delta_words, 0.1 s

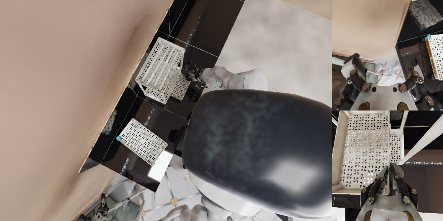R 111 967 401, -70 63 32, 42 1 91, 4. L -360 830 -334, -61 59 53, 65 0 76, 120. Camera 1062, 0 99 16, 100 0 0

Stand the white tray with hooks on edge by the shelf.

R right 11 up 1 near 4 tipaway 2 ccw 1 close 4
